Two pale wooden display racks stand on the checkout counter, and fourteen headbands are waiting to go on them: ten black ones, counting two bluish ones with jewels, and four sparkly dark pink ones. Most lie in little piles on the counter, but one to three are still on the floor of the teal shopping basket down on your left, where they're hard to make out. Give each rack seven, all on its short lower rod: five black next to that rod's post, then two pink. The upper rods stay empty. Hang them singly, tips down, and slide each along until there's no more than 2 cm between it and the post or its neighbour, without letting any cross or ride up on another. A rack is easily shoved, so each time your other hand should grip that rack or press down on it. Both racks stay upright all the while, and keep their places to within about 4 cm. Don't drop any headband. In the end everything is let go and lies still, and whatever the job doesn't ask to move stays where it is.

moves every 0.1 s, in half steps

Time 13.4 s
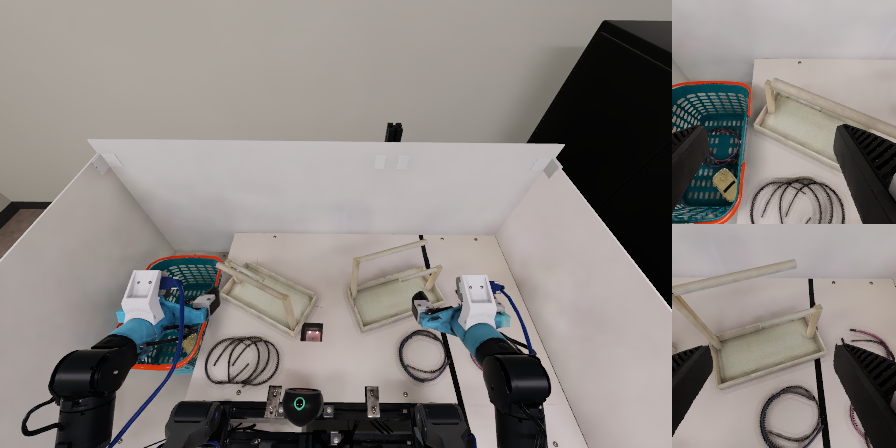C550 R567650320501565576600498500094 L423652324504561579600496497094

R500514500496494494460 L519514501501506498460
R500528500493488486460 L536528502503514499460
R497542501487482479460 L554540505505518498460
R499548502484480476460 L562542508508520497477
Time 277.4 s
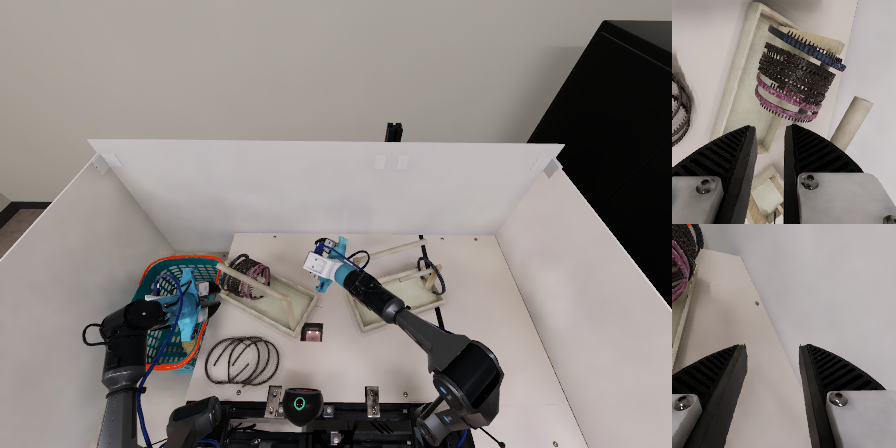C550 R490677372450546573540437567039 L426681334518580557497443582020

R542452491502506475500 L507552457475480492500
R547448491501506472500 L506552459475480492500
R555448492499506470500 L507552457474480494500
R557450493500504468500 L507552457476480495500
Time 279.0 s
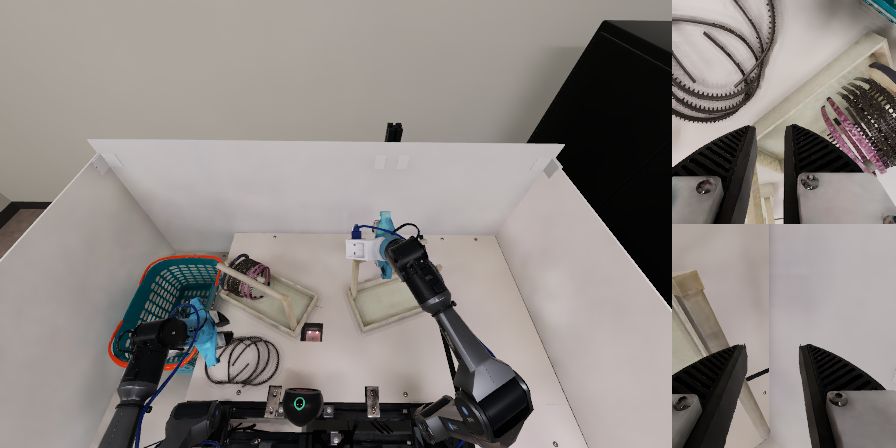C550 R533658368496572569495431572039 L430699319514592536457473586020

R596510498492502467500 L495512485494502504500
R599512501491502464500 L497508490
R592512501492502467500 L498504495
R593518505488504465500
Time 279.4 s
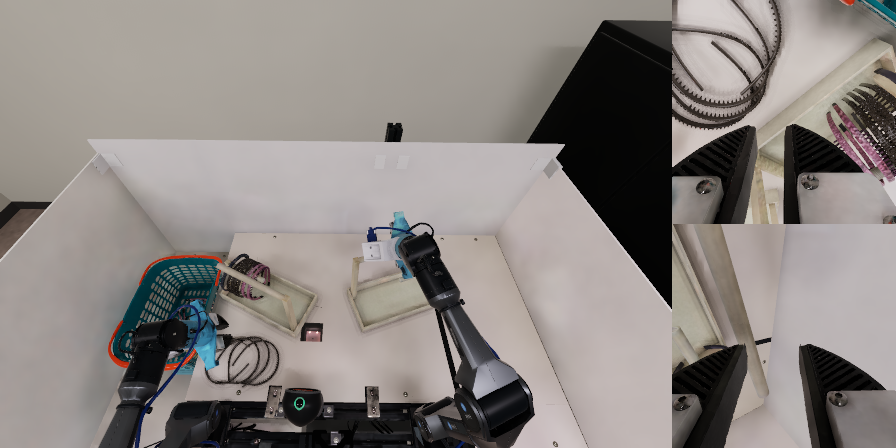C550 R547660368509575566484436575039 L430700318513593534459474587020

R593524510487504464500
R584526511487504469500
R578534517488504471500
R570538520488504476500
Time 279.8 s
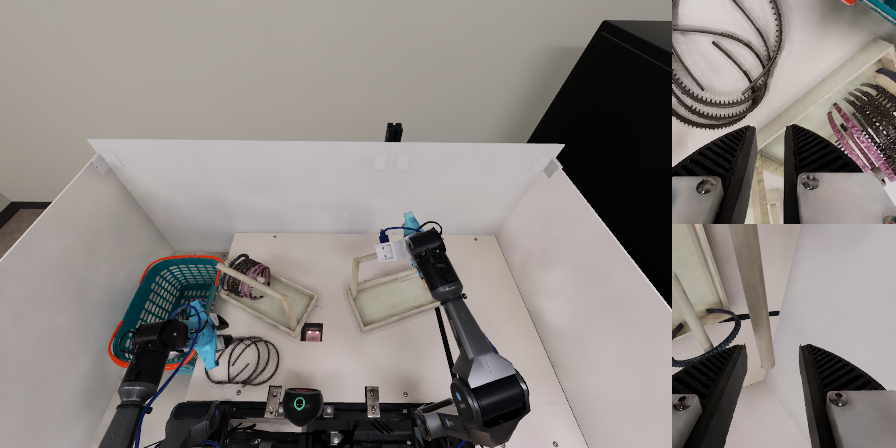C550 R558664370521577561476444579039 L430700318513593534459474587020

R563540521489504478500
R547542523491502485500
R531538524496502490500
R523534522499500493500
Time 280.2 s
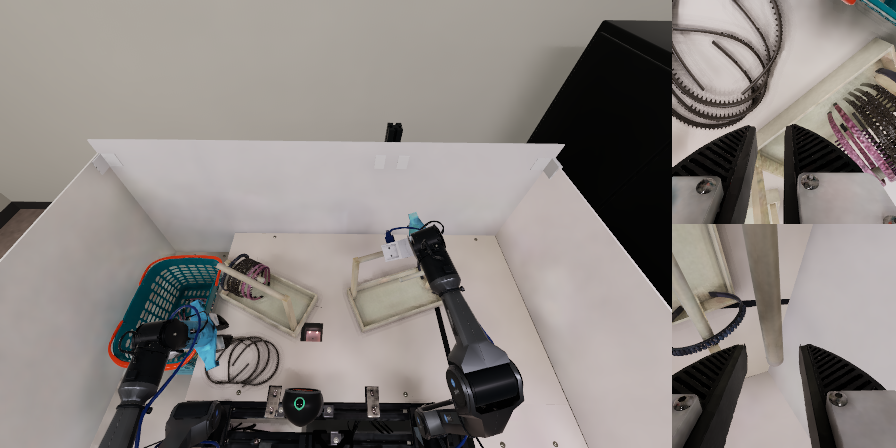C550 R564669373526578557474449582039 L430700318513593534459474587020

R520530521
R517522516
R514520512
R514520512
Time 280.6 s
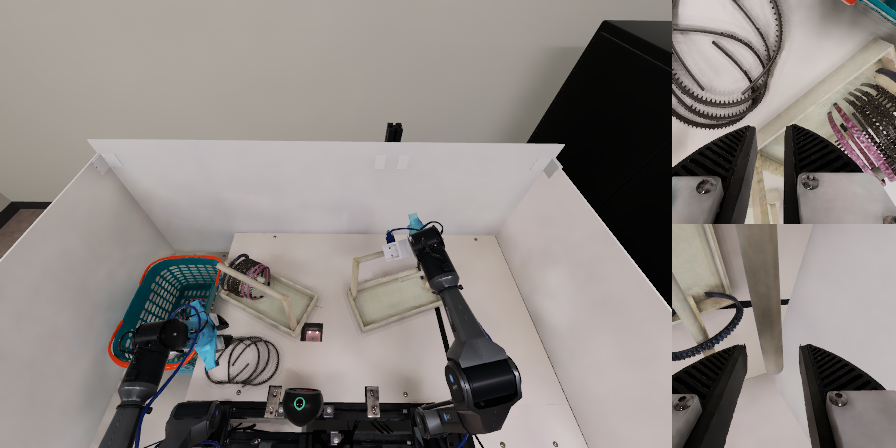C550 R565672375526578557474448582039 L430700318513593534459474587020

R514522514
R514524514
R514524512
R513518510
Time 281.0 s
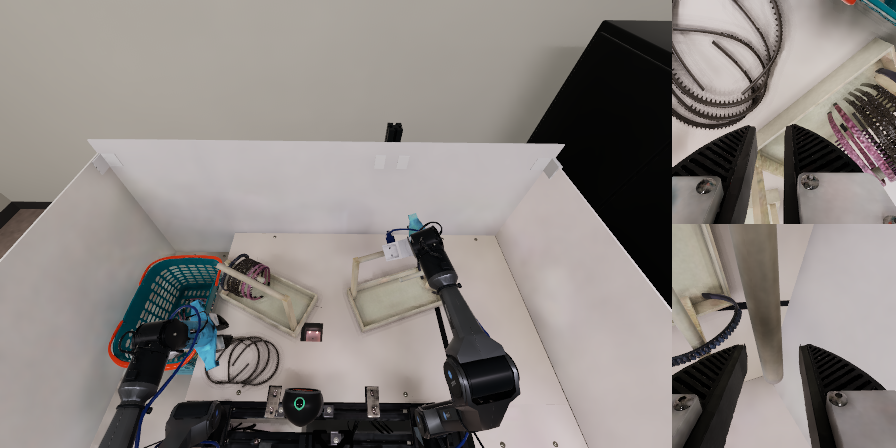C550 R566674377526578557474449582039 L430700318513593534459474587020

R512514507
R511510505
R512508503
R512510503
R512510503
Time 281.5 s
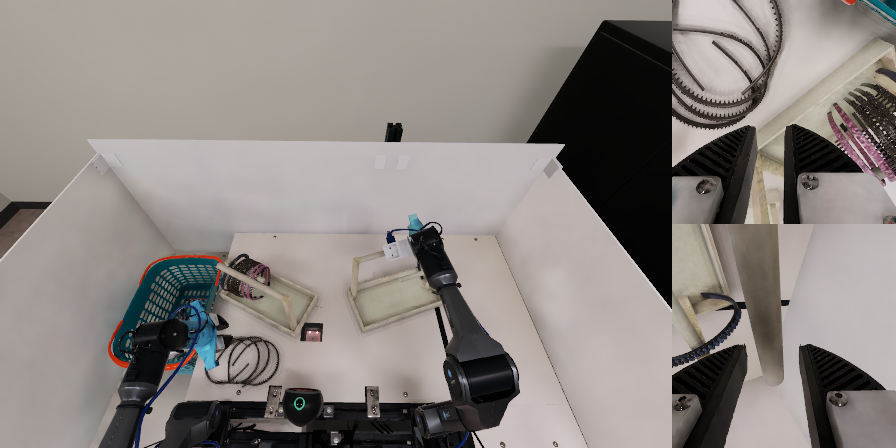C550 R566675377527578557474449582039 L430700318513593534459474587020

R509508504
R506504502
hold
hold
